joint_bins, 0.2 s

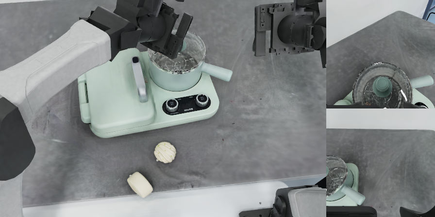R joints 1 72 75 -44 1 0, 335 -300 249, 76 0 -65, 1 -100 1, 73. L joints -42 114 106 -26 0 0, 410 -71 212, 61 -55 -57, -68 -74 -1, 73. Camera -116 7 760, 52 -7 -85, -12 -99 1

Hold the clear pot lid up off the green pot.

128 128 128 128 128 128 252 128 128 128 128 128 128 253
